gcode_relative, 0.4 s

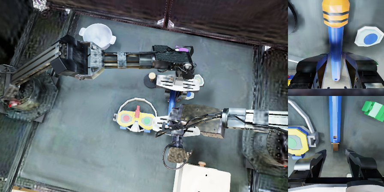R -19 -99 45, -11 1 -99, 9 -100 -2, 41. L 103 -87 20, -26 -3 -96, 8 -100 1, 21. Camera -101 -10 727, 26 5 -96, 21 -98 1

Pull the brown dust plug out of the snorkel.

T1 G91 G1 X0.6 Y0.1 Z-5.6 A0.0 B0.0 C-0.5 S39.6
T2 G91 G1 X0.0 Y0.0 Z0.0 A0.0 B0.0 C0.0 S0.0
